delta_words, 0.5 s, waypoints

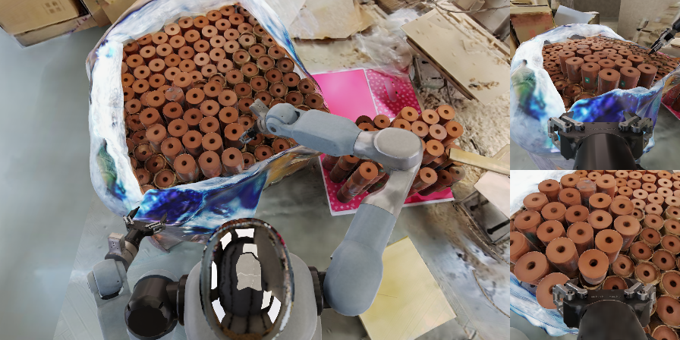R -32 1090 583, -39 86 32, 63 0 77, 97. L -363 1083 265, 17 58 80, 98 -2 -19, 104. Camera 1653, 0 93 36, 100 0 0

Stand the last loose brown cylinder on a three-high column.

R left 31 down 11 away 4 ccw 2 open 1
